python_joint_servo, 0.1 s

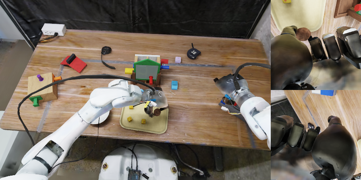R joints -106 -68 40 -148 -55 -12 42, 438 -325 239, 28 -22 -93, -96 -15 -26, 34, tips 3 -135 244, 3 -178 244, 13 -139 144, 30 -147 140, 45 -146 122. L joints 38 27 38 -118 56 -26 -60, 402 -64 104, 2 3 -100, 66 -75 -1, 32, tips -40 138 239, -41 180 239, -17 145 149, 0 151 138, 18 158 128. Camera 38 19 900, 52 2 -86, 4 -100 0
right.servo_j([-1.845, -1.194, 0.691, -2.584, -0.958, -0.203, 0.734])
right.gripper.move(0.034)
right.move_thumb(0.003, -0.135, 0.244)
right.move_index(0.003, -0.178, 0.244)
right.move_middle(0.013, -0.139, 0.144)
right.move_ring(0.030, -0.147, 0.140)
right.move_little(0.045, -0.146, 0.122)
left.servo_j([0.666, 0.472, 0.660, -2.059, 0.969, -0.458, -1.051])
left.gripper.move(0.032)
left.move_thumb(-0.040, 0.138, 0.239)
left.move_index(-0.041, 0.180, 0.239)
left.move_middle(-0.017, 0.145, 0.149)
left.move_ring(0.000, 0.151, 0.138)
left.move_little(0.018, 0.158, 0.128)

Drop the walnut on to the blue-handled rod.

right.gripper.move(0.036)
left.servo_j([0.537, 0.461, 0.627, -2.030, 0.870, -0.496, -1.135])
left.gripper.move(0.000)
